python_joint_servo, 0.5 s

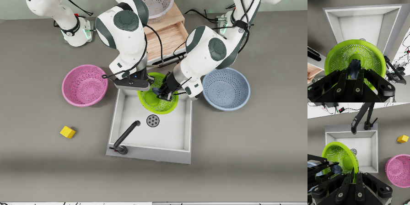R joints 57 22 -16 -89 1 116 50, 513 -58 297, 13 1 -99, -12 -99 -2, 11. L joints -42 20 4 -102 -34 137 -96, 527 27 269, 2 -48 -87, 98 -14 11, 31. Camera 843 23 1026, -34 -3 -94, 1 100 -4
right.servo_j([0.989, 0.387, -0.282, -1.553, 0.023, 2.026, 0.867])
right.gripper.move(0.011)
left.servo_j([-0.726, 0.347, 0.069, -1.777, -0.599, 2.385, -1.676])
left.gripper.move(0.031)

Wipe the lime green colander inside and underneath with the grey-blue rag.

right.servo_j([0.974, 0.371, -0.276, -1.577, 0.049, 2.053, 0.838])
right.gripper.move(0.000)
left.servo_j([-0.632, 0.213, 0.065, -1.839, -0.764, 2.306, -1.528])
left.gripper.move(0.000)
